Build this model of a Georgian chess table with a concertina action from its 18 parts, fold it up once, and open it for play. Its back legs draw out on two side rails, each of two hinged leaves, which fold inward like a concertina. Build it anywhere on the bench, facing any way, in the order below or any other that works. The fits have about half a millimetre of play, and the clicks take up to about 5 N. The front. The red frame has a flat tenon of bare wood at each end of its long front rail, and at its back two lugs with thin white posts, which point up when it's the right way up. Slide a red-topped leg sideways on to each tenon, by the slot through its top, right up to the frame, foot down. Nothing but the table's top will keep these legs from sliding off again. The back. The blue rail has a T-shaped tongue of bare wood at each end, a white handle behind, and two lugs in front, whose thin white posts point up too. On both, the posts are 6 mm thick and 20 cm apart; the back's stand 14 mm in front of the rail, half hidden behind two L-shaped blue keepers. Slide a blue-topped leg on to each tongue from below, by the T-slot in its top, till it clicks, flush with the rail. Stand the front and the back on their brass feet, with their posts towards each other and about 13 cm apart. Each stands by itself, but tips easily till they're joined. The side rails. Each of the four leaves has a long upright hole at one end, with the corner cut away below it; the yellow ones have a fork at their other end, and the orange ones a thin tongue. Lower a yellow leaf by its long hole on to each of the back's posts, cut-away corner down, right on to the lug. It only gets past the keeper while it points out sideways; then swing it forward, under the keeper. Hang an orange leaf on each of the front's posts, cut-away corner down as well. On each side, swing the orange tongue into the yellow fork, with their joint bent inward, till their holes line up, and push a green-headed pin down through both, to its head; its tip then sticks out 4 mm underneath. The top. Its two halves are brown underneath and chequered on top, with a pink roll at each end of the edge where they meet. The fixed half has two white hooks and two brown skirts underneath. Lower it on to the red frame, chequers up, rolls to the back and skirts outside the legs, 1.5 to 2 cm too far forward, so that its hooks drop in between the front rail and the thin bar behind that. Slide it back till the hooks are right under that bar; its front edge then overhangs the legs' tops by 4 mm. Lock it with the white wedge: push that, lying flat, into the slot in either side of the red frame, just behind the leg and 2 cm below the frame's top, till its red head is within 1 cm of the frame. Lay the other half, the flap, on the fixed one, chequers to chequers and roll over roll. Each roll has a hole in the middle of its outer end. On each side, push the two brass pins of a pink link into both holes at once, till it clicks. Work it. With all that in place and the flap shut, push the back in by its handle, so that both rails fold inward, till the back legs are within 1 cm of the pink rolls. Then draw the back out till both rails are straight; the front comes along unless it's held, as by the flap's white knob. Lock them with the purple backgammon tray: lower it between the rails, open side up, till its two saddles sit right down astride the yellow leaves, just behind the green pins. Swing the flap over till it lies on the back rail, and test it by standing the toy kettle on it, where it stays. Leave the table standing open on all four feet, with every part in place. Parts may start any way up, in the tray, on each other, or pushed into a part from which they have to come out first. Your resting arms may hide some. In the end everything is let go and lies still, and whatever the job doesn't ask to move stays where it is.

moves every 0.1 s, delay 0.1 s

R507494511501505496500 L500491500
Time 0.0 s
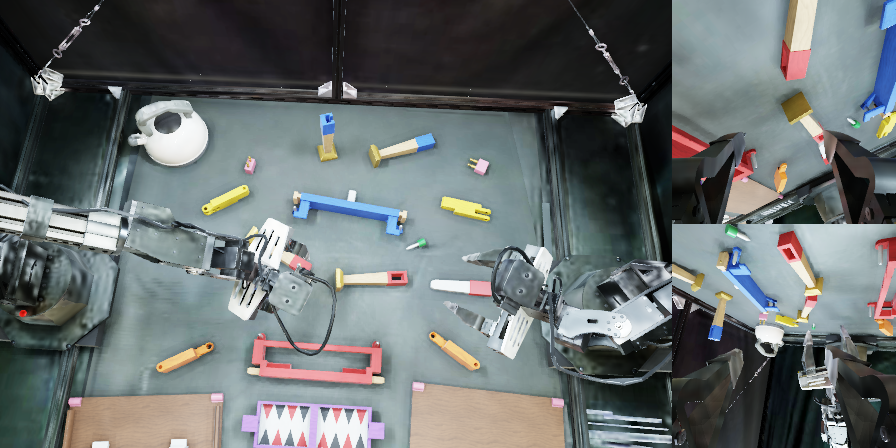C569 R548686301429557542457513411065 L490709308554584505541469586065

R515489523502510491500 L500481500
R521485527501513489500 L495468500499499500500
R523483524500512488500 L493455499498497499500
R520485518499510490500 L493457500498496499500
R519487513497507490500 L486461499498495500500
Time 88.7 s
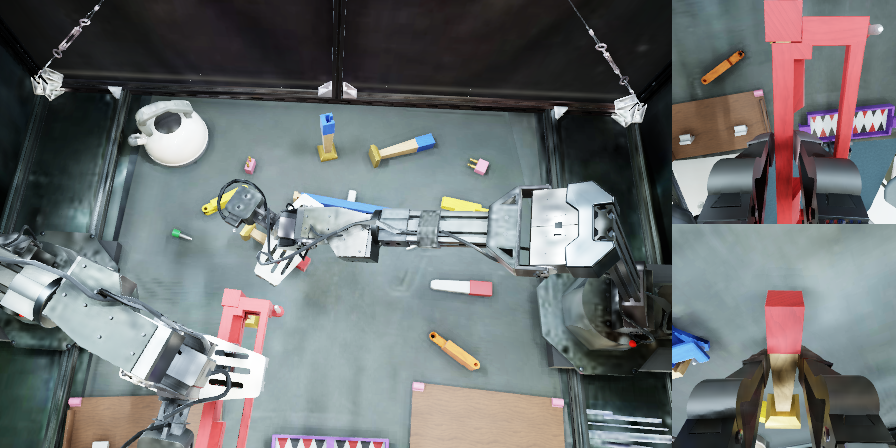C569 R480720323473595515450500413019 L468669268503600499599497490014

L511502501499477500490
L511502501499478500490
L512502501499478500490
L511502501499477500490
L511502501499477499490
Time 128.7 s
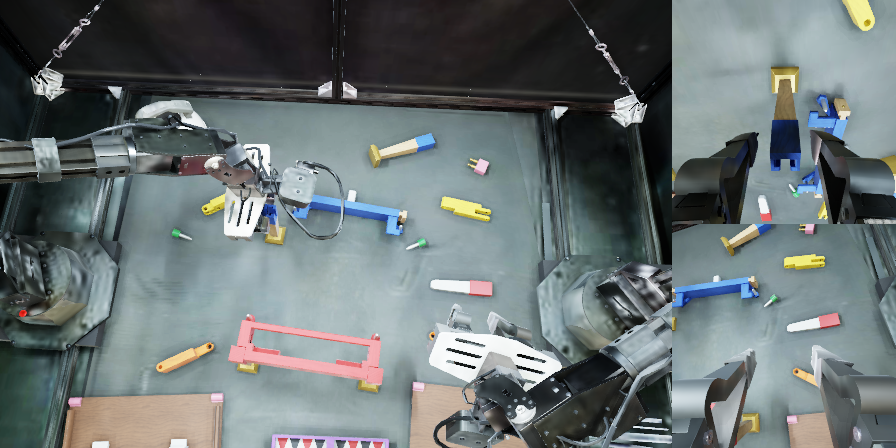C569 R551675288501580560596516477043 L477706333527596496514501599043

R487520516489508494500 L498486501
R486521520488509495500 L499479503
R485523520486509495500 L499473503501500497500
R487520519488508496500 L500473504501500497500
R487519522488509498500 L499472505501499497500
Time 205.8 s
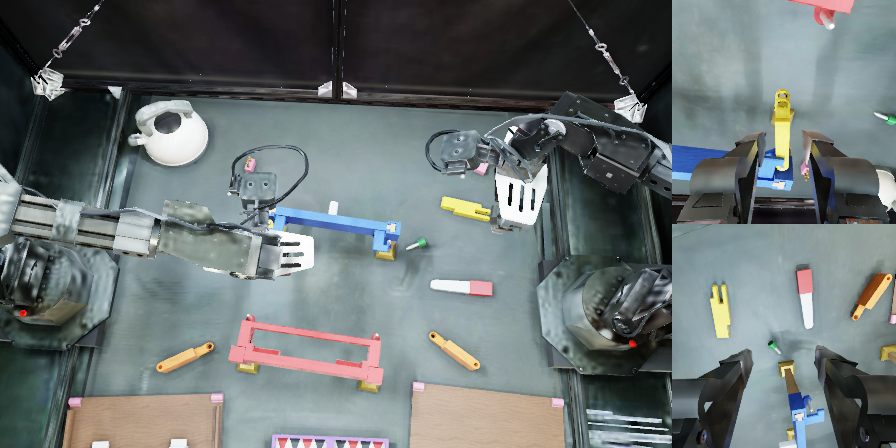C569 R565684326494599487476486404048 L477698312499596528400500496030

R496526519504501500500 L502495500
R495531523505501499500 L502497500
R496521517503500500500 L501498500
R498522516503500500500
R499526518504500500500
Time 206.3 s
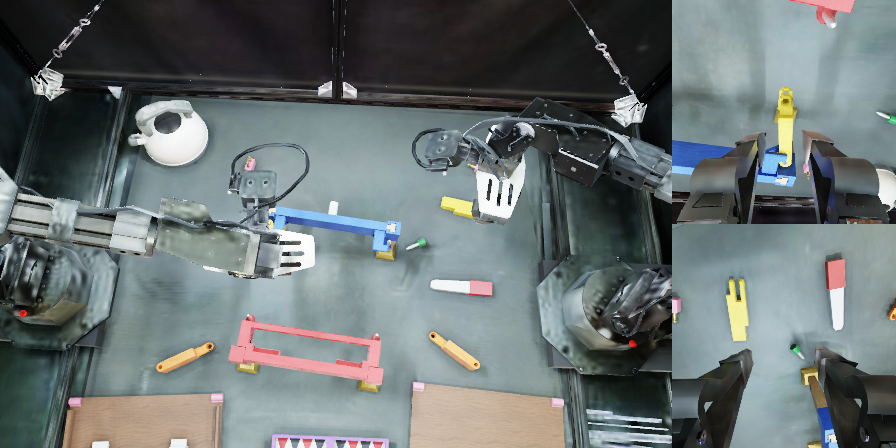C569 R564695334496599491474490404048 L478696311500596527400501497030

R499532521505500500500
R499522516504499500500
R501523515504499500500
R503527516504499500500
R504533519505499499500
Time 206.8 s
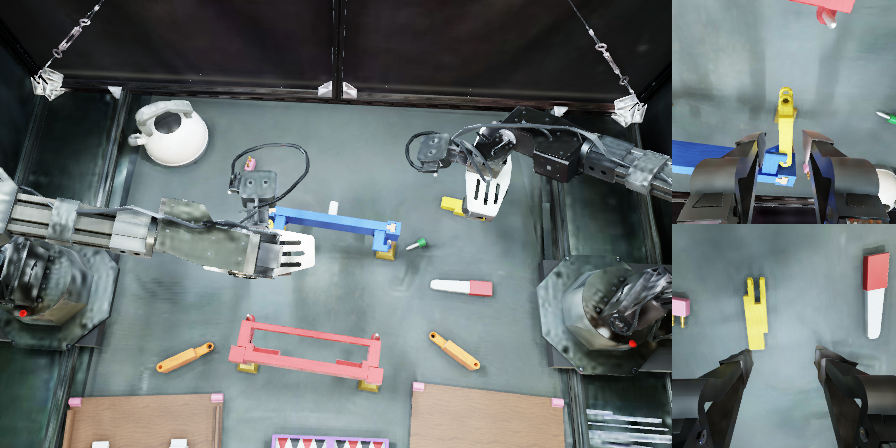C569 R564707341498600495474494404048 L478696311500596527400501497030

R504523513504499500500
R503521511503499500500
R503522509503498500500
R503522510503499500500
R503517507
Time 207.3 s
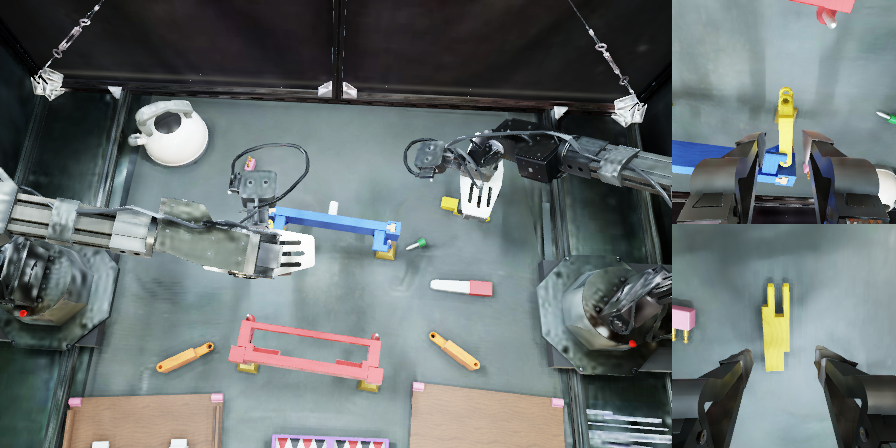C569 R566720346499600498475498403048 L478696311500596527400501497030

R502514505
R501512503
R500510502
R500505502
R499504502
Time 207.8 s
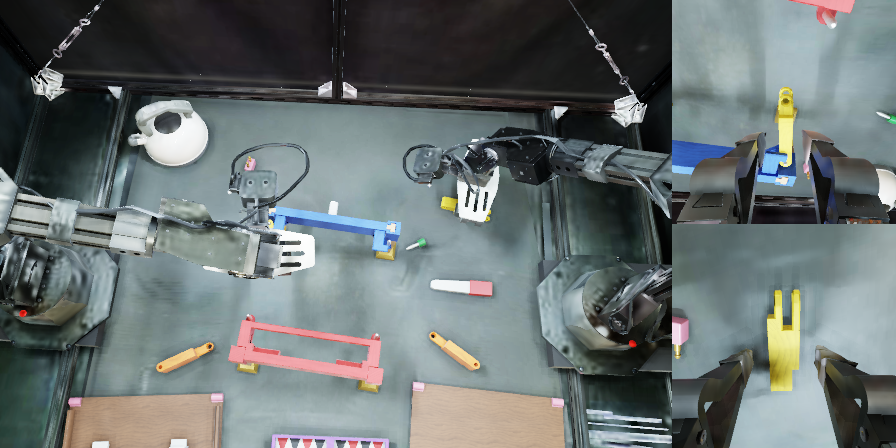C569 R566727347500600499475499403048 L478696311500596527400501497030

R499504501
R499503501
R499503501
R500504501
R500503500
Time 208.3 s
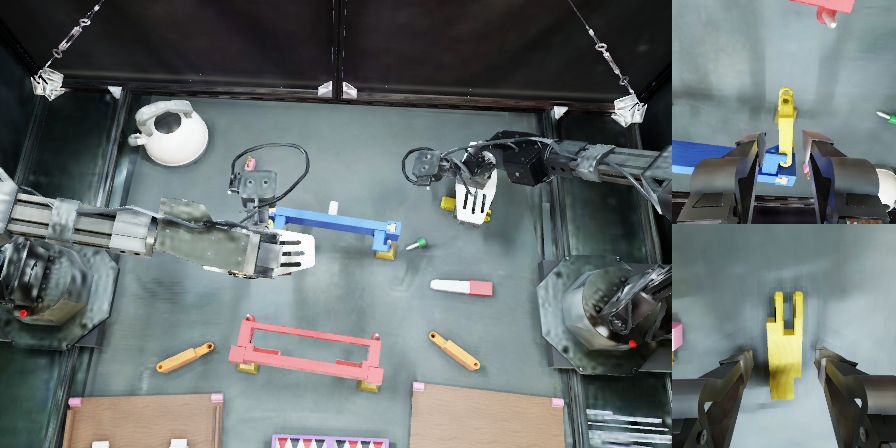C569 R566730347500600499475499403048 L478696311500596527400501497030

hold
hold
R499499501501499501460
R499499500501499501460
R499499501501499501464
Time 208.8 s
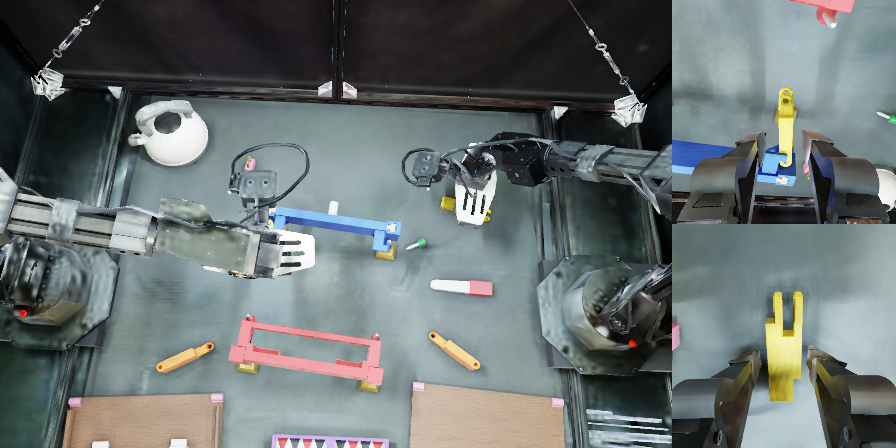C569 R566730347499600499475499403031 L478696311500596527400501497030

R500497501501499501475
R500497500501499500475
R500497501501499500475
R500497500
R500498500
R500498500
R501498501
R500498500
R500498500
R499498500
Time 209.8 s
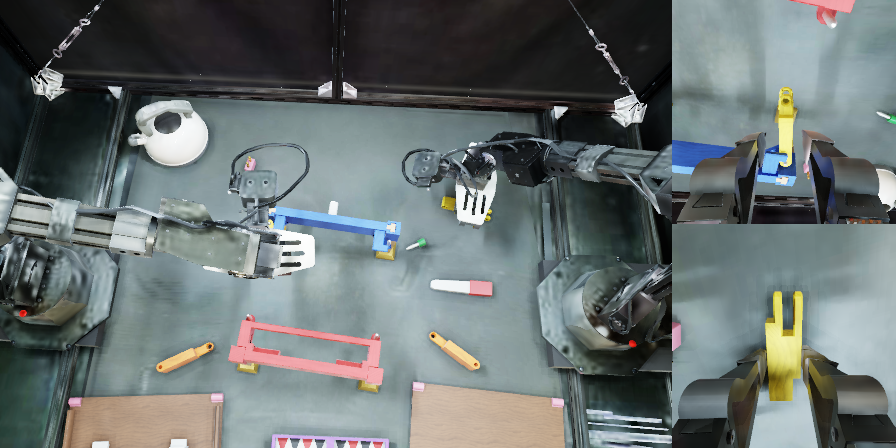C569 R566730347500600499476499403026 L478696311500596527400501497030

hold
R499498500
hold
hold
hold
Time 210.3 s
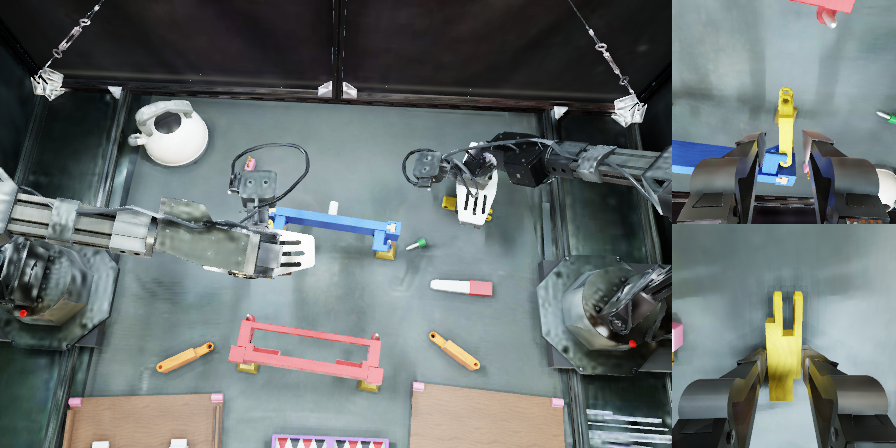C569 R567729347499600500476500403026 L478696311500596527400501497030

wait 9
R499490500 L489487499498503500500
R500480500 L479475497497506500500
R486469504502500504490 L465463495496509500500
R471461510505500507490 L455460494496511501500
R461464511506499509490 L459468495497510502500
R459470509506499510490 L466479496497508502500
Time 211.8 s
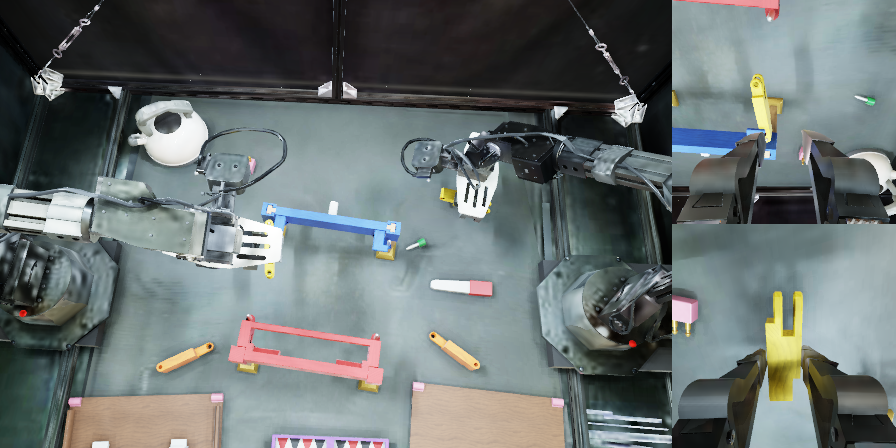C569 R562720348495600502476501403026 L467682310505597523400503509030

R458474509505499510490 L472487496497507502500
R468480508504500508490 L480493497498505502500
R468479506504500508490 L489499498499502502500
R465477506504500509490 L495504500
R460473505505499510490 L497506500
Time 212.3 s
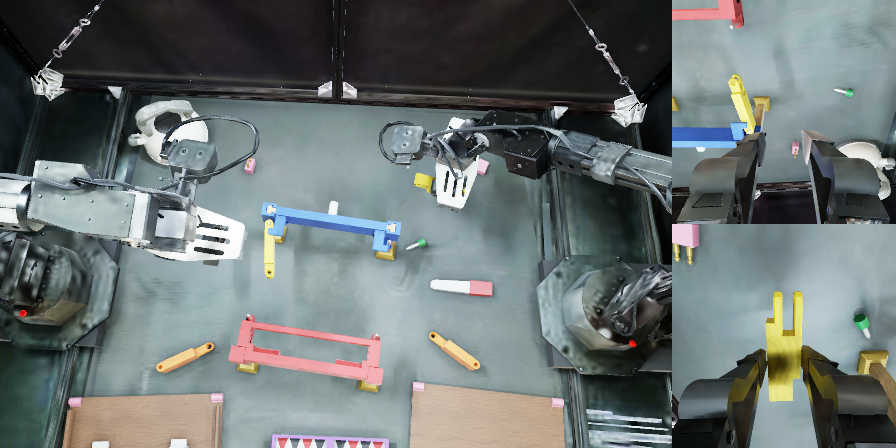C569 R549711351484598508477504403026 L459675309507598520401503517030

R469478504504500508490 L498507500
R469477503503500509490 L498506500
R466472502503500510490 L498506500
R460468501504499511490 L499505500
R469474500503499509490 L500504500
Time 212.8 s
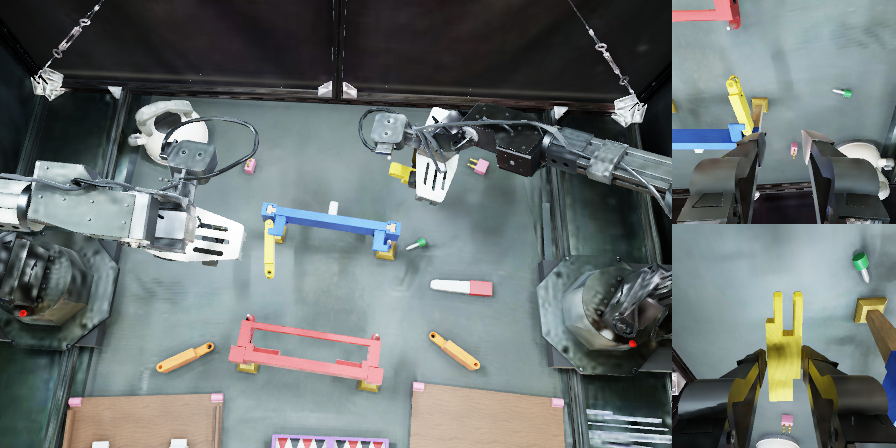C569 R536703351473596512477506403026 L458675309506598520401502517030

R463468497503499511490 L504488501496501495506
R454458496504499514490 L507471502491501490506
R446448491504498517490 L514459505487502485500
R446444487504498518490 L520453507485502482500
R454448487503498516490 L521461508486503484500
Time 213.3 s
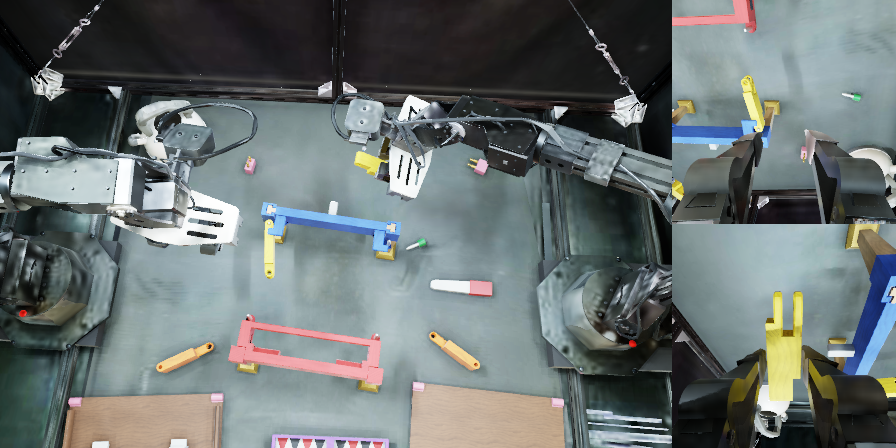C569 R519689349458589515479507403026 L460668310514599508403512519035

R462454488502498514490 L522468509487503486500
R467457489501499513490 L522475509488503488500
R475466492501499510490 L517482506492502492500
R477465490501499510490 L518481509493503491500
R475462488501499511490 L520479512493504489500
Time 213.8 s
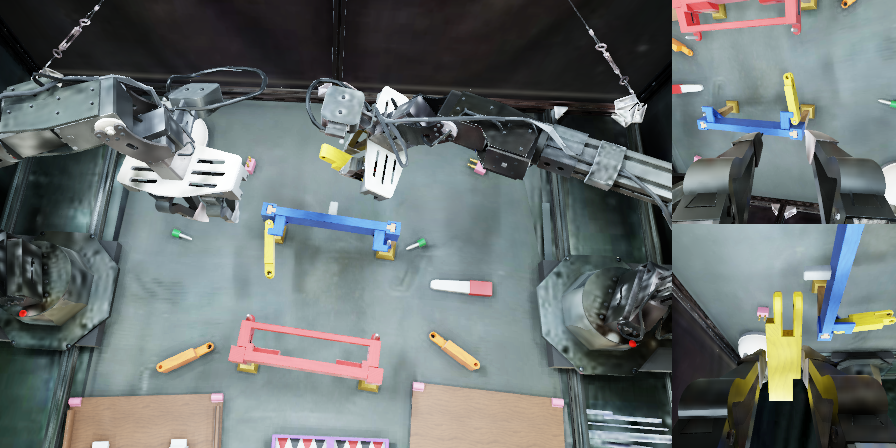C569 R506675344444582515480505402026 L467659314529595490407530519035

R473457485501498513490 L522477517492503487500
R479465489501498510490 L517481513494501490500
R479462487500499511490 L520475518494502486500
R477458486500499512490 L524467525493504482500
R482465489500499510490 L523467535493503480500
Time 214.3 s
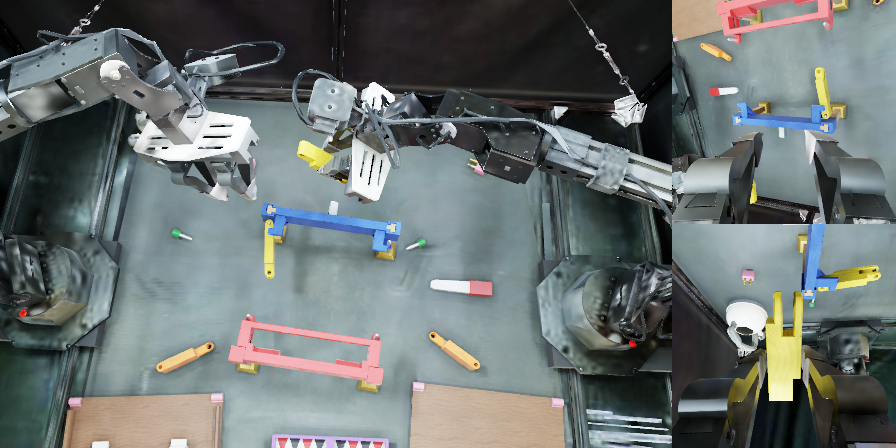C569 R498664338435574514482503402026 L475651320541588478413546521035

R489476493501499506490 L520473535494502482500
R495485499501500504490 L516478529495501484500
R496487500501500503490 L513481520497501488500
R497488501501500503490 L510488516497501491500
R496488501500500503490 L509494513497501493500
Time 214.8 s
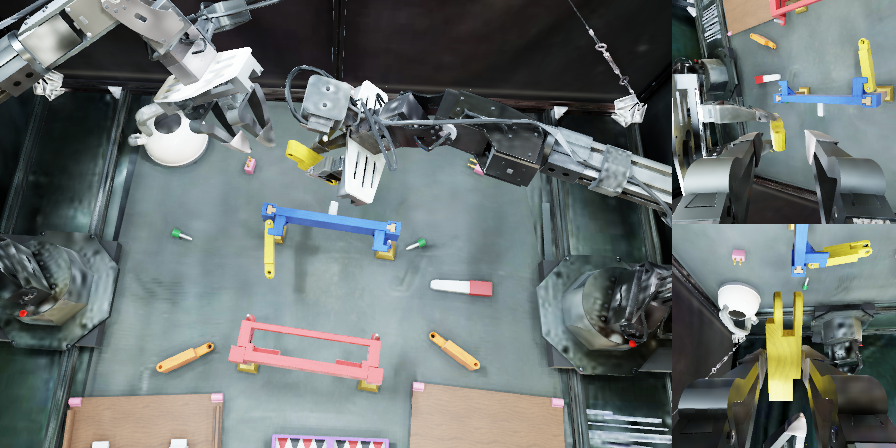C569 R495659336431571513483502401026 L481645333557576470424563518035

R498491501 L507497512497500494500
R499494500 L506497511498500495500
R500497500 L505496508498500496500
L505497507498500496500
L505496506498500496500
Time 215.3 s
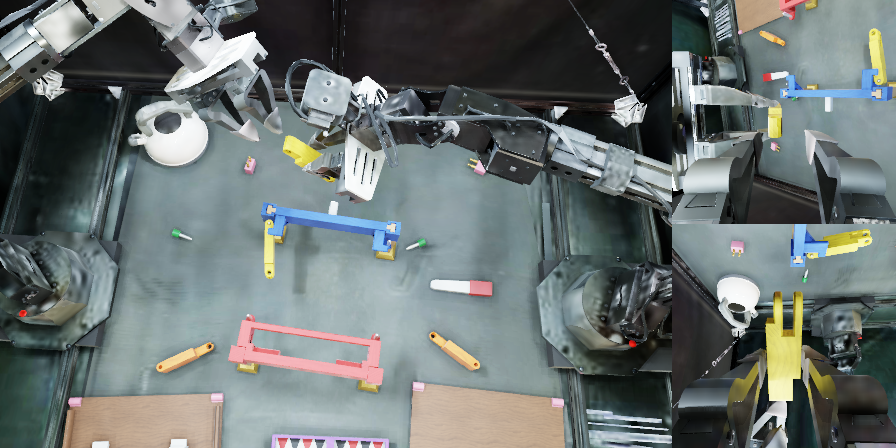C569 R494657336429570513483502401026 L483646338560573466427567515035

L505497507499500496500
L504496506499500496500
L503495504499500497500
L503494502
L503494499
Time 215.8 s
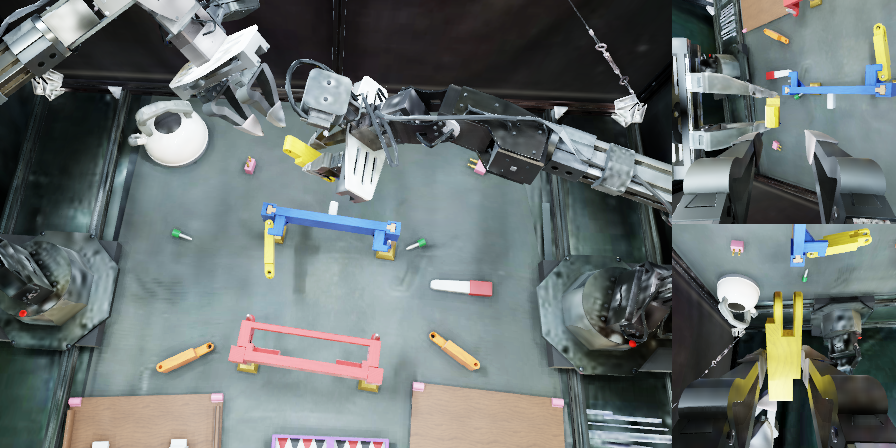C569 R494656336429570513483502401026 L484647341561571465428568513035

L503493499
L502493499
L502493499
L502493499
L502495499
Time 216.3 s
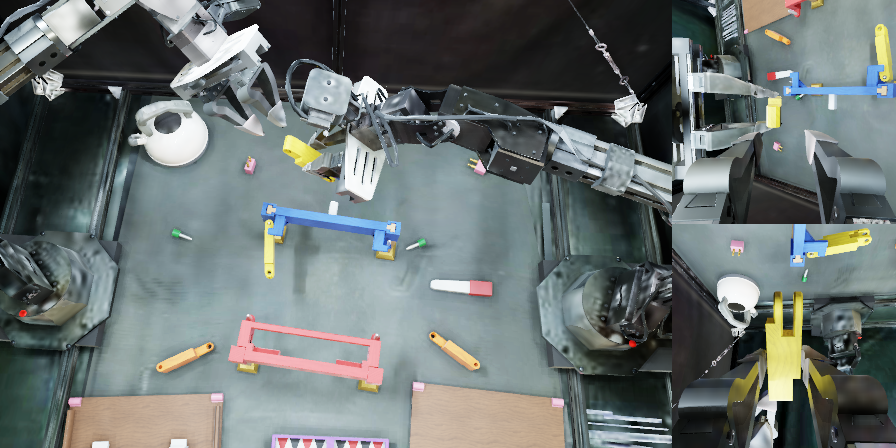C569 R494656336429570513483502401026 L484647340562570464429569513035

L501496499
hold
hold
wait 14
L506507497
L511511494
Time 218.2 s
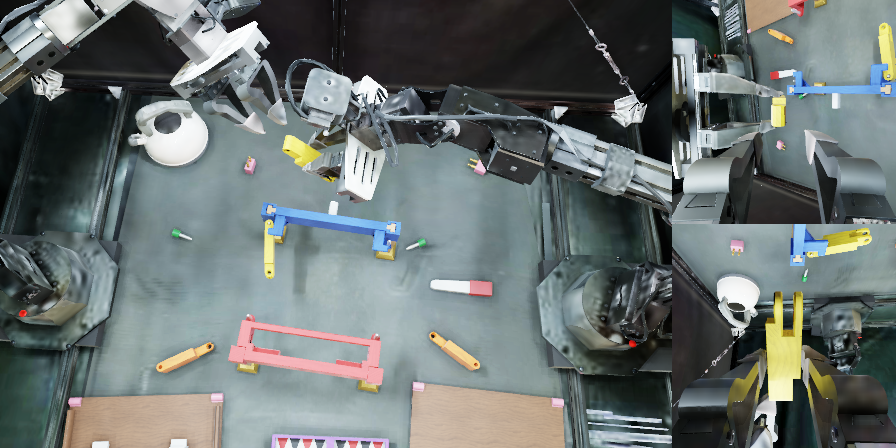C569 R494656336429569513483502401026 L484645341563569465430570513035

L513514492
L512517491
L510519493
L508518495
L506517495
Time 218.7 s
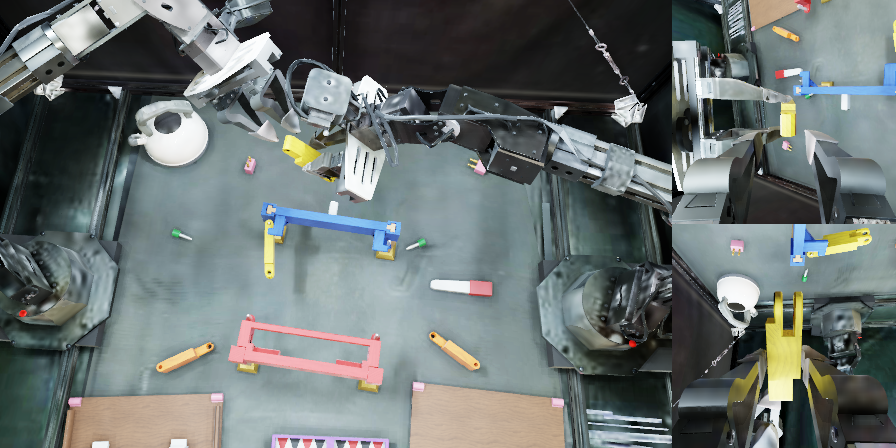C569 R494656336429569513483502401026 L489647338564569466431571514035

L506517495
L506517495
L506516494
L504514495
L503512497
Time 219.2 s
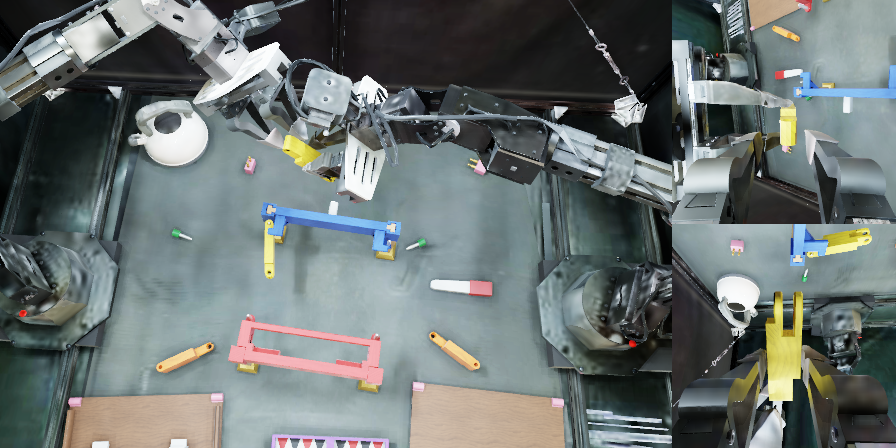C569 R494656336429569513483502401026 L491650337564569466431571514035

L501512497
L501511498498500502465
L501510498498500501465
L501510498498500501478
L501507497499501501487
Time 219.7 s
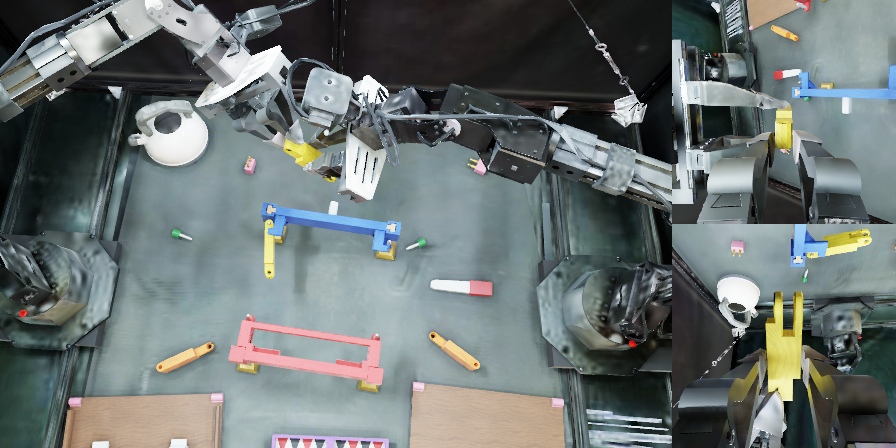C569 R494656336430570513483502401026 L491651337564569466431571513014

R498500501 L500506497499501502487
L500506498499501502487
R498499501 L501506497
L501505498
R499498501 L501504498
L501504498
L501504497
L501503497
L502504497
L502504497
L502504497
L502504497
L502504497
L502504497
R500498499 L502504497
L501504497
L502504497
L502504497
L502504497
R500499500501500501515 L502504497
R500499500501500501515 L502504497
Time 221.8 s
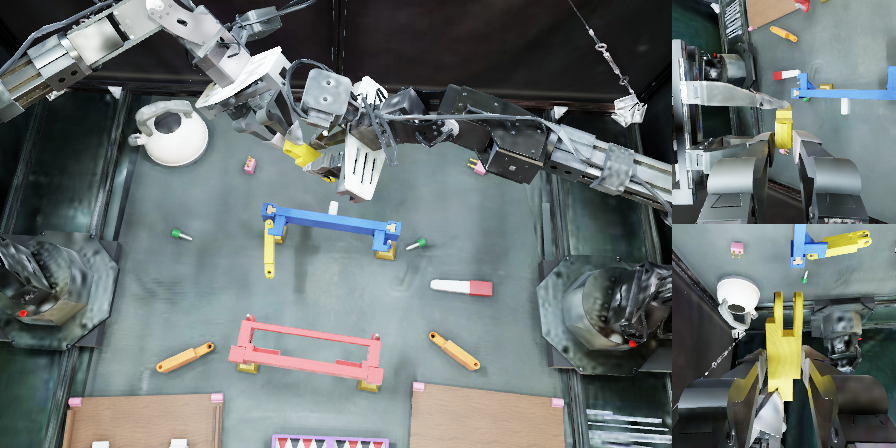C569 R494657336430570513483501401026 L491652337564569466431571513014

R500499500500500500513 L501503497
R503503498
R503504498 L499499502
R502502499
hold
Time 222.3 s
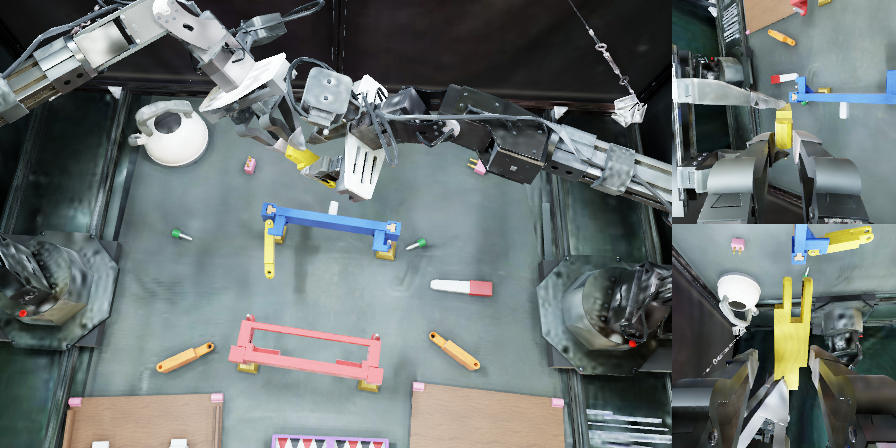C569 R494656336429569514483502402039 L492653336563569464430570513014

R508494498
R516486498
R522479496 L500499501
R525478497 L500499501
R532485497499501497500 L503498499505502494490
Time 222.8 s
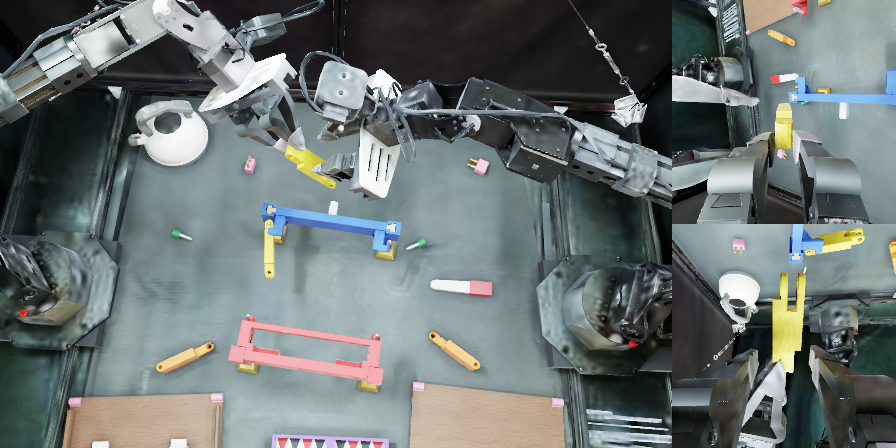C569 R499650335429569513483502401039 L492653336563569464430570513014

R538492496499501495500 L505498497510504490490
R528500498499501496500 L504498497508503491490
R530502497499501496500 L504496495508503492490
R534504496499501494500 L504496495509504491490
R541503494499502493500 L504497494511505490490
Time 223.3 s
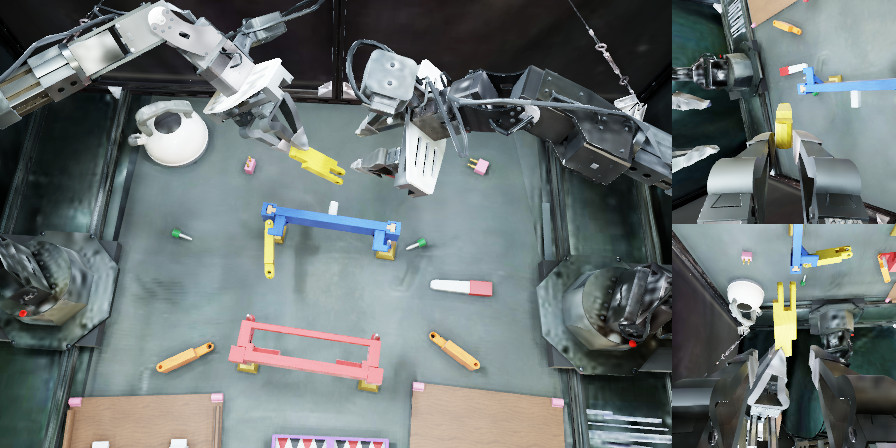C569 R512644333431571514483503402039 L493653336569566469438575523014

R543504493499502493500 L504497494513505489490
R543506493499502494500 L504497494515505488490
R529508495499502495500 L503497495511503491490
R508506496493497498500 L503497496512503491490
R491505495487492500500 L503498497515503490490
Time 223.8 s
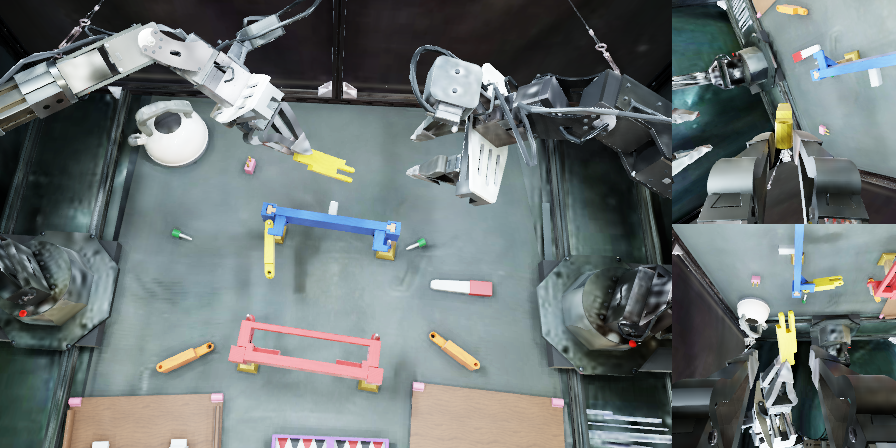C569 R527642329435574515482504402039 L495653335576560475452578540014

R482499496484489503500 L502499497518503489490
R479491496483489505500 L501499497519503489490
R478485497484488509500 L499499499520502490490
R479481498485487510500 L498500500520502491490
R481478501487488513500 L497500501520501491490
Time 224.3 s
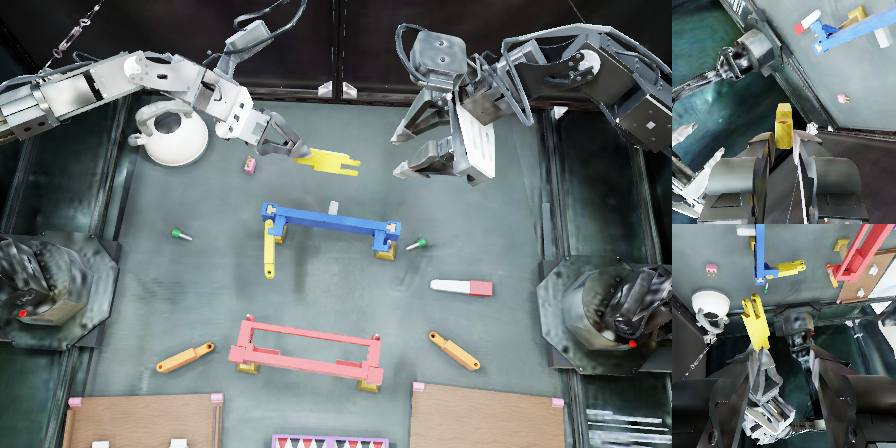C569 R521638328429569489500484401039 L495653335584552487466571562014

R483475503488488514500 L496502502520501492490
R483477506488489515500 L497501500513500495490
R484480510487489515500 L499500499506500498490
R484501514485491510500 L500501498
R484520518483493505500 L500501498
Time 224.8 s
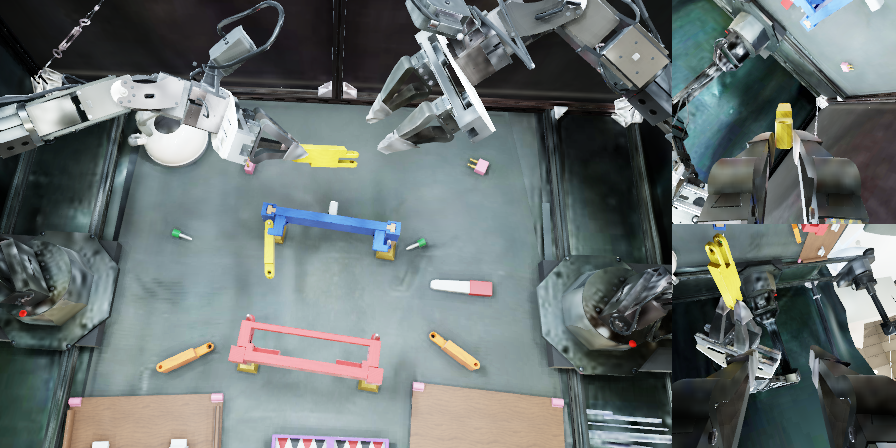C569 R514629330420550467521472407039 L494653336589546496472560575014

R487525515485496501500 L500501498
R490529513486497500500 L500501498
R492532511486498499500 L500500497
R494534511486498497500
R495531509488499497500
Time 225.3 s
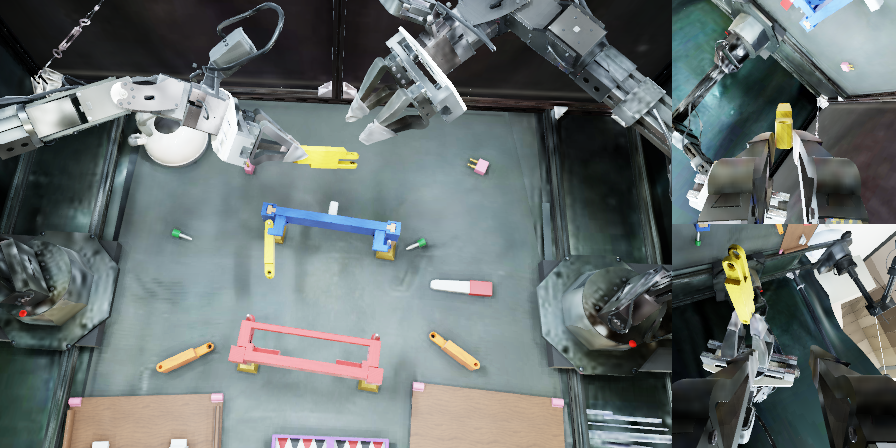C569 R509639336421540454527456415039 L494653336589546496473559576014

R497521504492499498500
R499517503493500499500
R499516503493500499500
R499517504492499499500
R499515503493499499500
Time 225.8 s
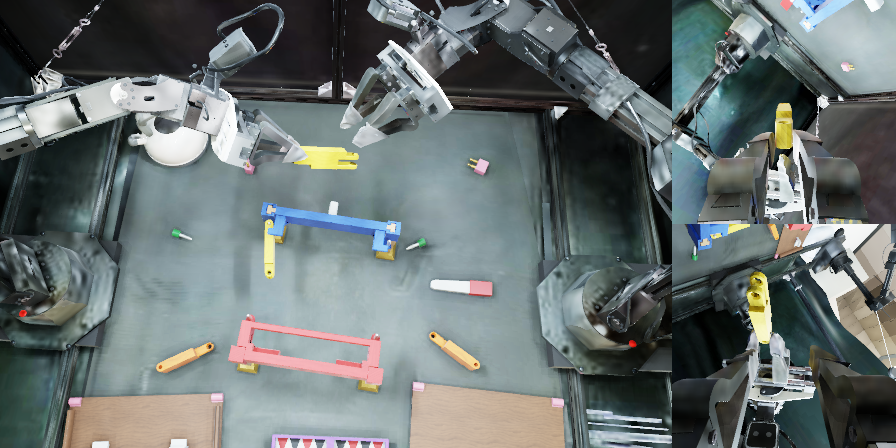C569 R507646339422537450527448419039 L494653336589546496473559576014

R500514502494500499500
R500513502494500500500
R500512502494500500500
R500513503494500499500
R501510502495500499500
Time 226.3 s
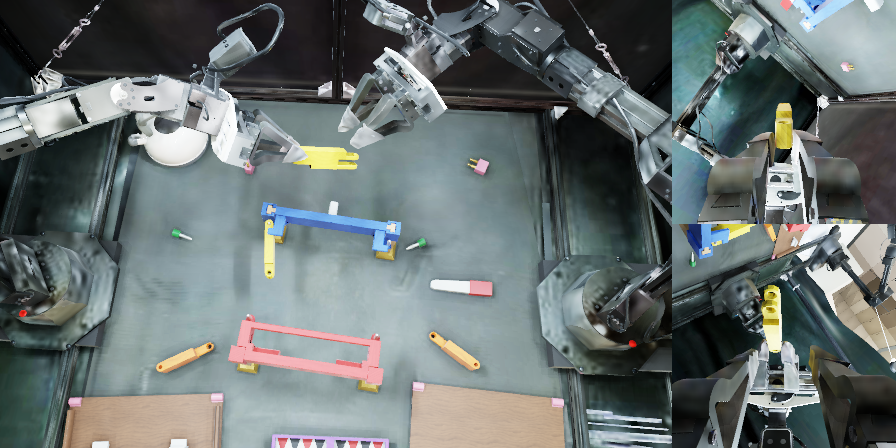C569 R507650340422535448527444422039 L494653336589546496473559576014

R501508500496500499500
R501505499
R501504499
R501504499
R501504499
R501503500
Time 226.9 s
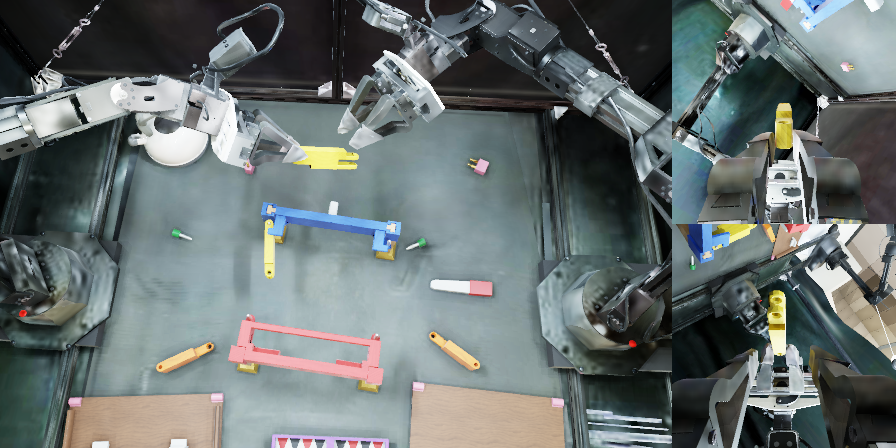C569 R507651341422534447526442423039 L494653336589546496473559576014

R501503501
hold
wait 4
R493503495
R488505491
R485506489
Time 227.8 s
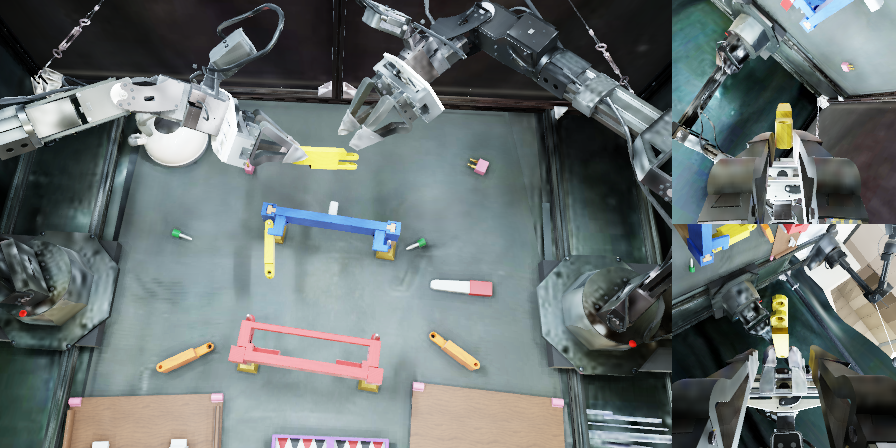C569 R507652341422533447526440424039 L494653336589546496473559576014

R485505486
R487505488
R490504491
R492503492
R492503492
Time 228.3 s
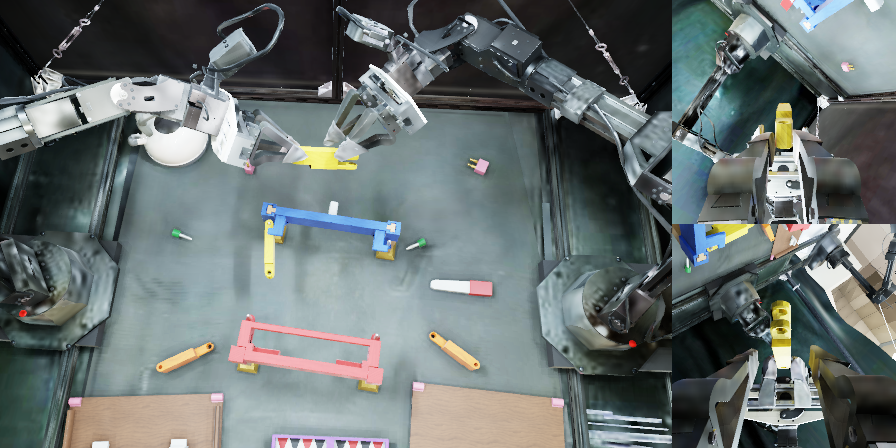C569 R502654338422533447526440424039 L494653336589546496473559576014

R492503492
R492503491
R494502493
R496501494
R497500495
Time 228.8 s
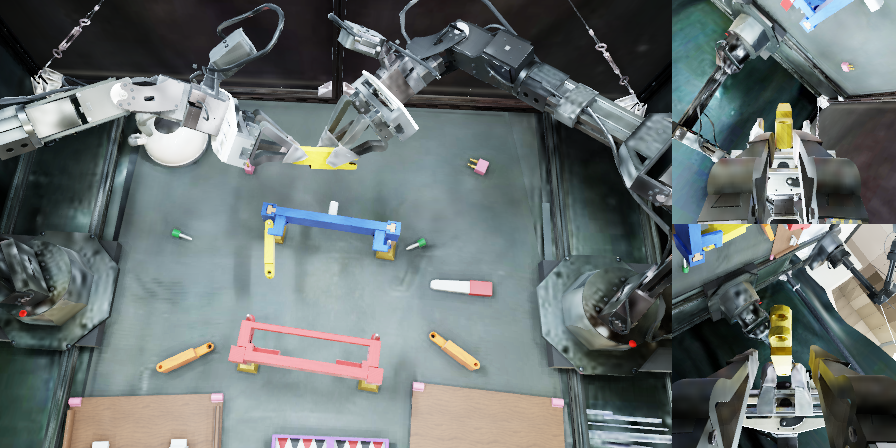C569 R499655336422533447526440424039 L494653336589546496473559576014

R498500496501498500460
R498499496501498500460
R498499496501499500474
R498498496501499500487
R498498497501499501487
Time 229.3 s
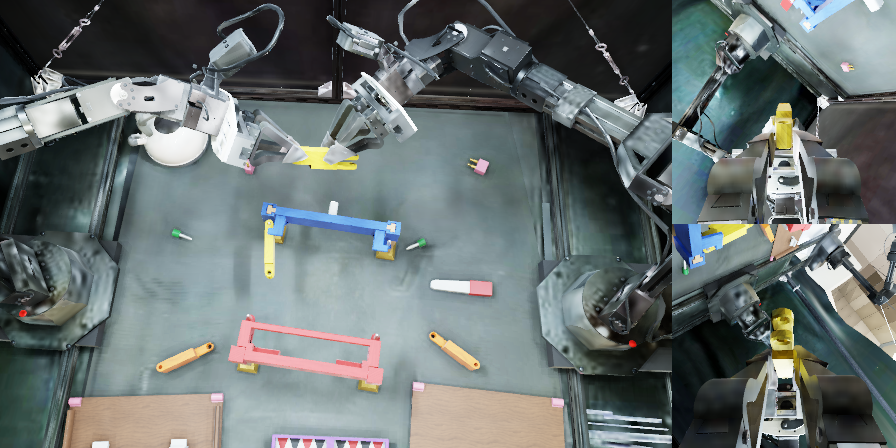C569 R499656336422534447526440424014 L494654336589546496473559576014

R499499497501499500487
R498498497
R498499497
R499499497
R499499498
R499499497
R499499498
R499499498
R499499497
R499499498
R499499498
R499499498
R499499498
R499499498
R499499498
R499499498 L500500502500500500515
R499499498 L500500502500499500515
L500500501500499500512
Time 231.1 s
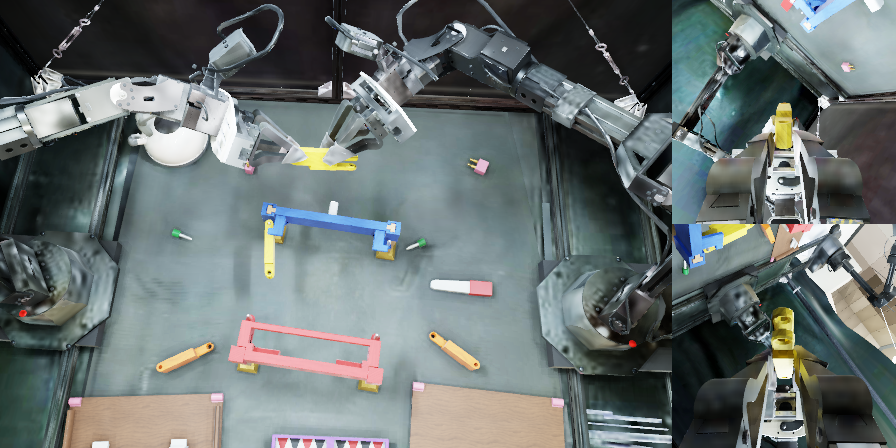C569 R499656334423534446527441424014 L494653336589546495473559576020

R503499507
R504499511
R503499509
R503499508
R502499506 L490496500
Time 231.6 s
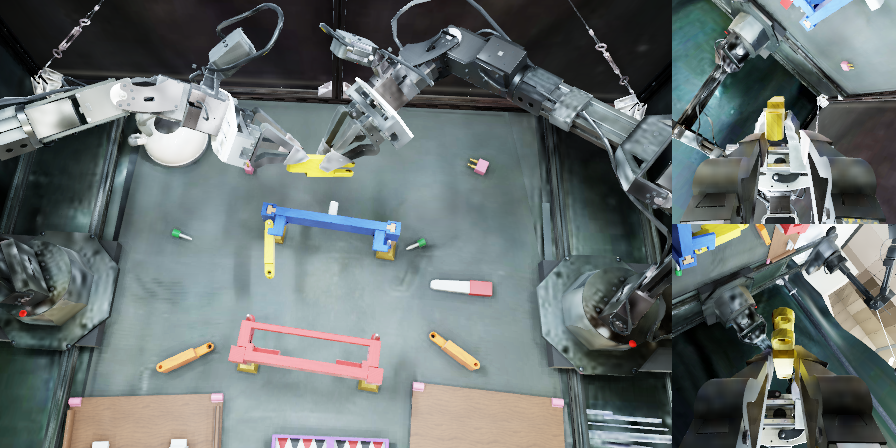C569 R498656334423534446527441424014 L494653336589546496473559576027

R502500503 L480491500
L472486501
R500499498 L469484503
R504509492503502496490 L479490502
R507518487505505492490 L490497501
